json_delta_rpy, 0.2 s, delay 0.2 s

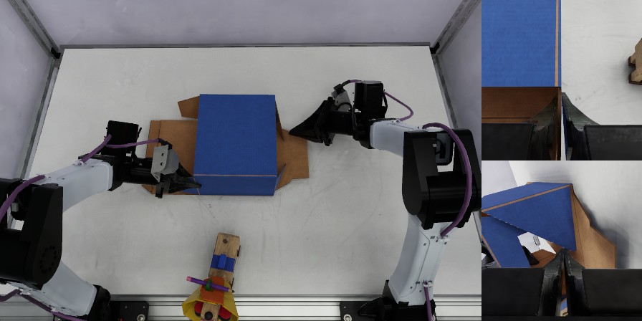R 440 -132 53, 38 80 -46, -20 -42 -89, 0. L 285 108 81, -2 -97 -25, -100 2 0, 3. Camera -25 -3 869, 42 1 -91, 0 -100 -1

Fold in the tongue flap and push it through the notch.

{"right": {"position": {"x": -11.2, "y": -15.2, "z": 1.1}, "rotation": {"roll": 0.2, "pitch": -0.3, "yaw": -0.7}}, "left": {"grip": 0.00}}
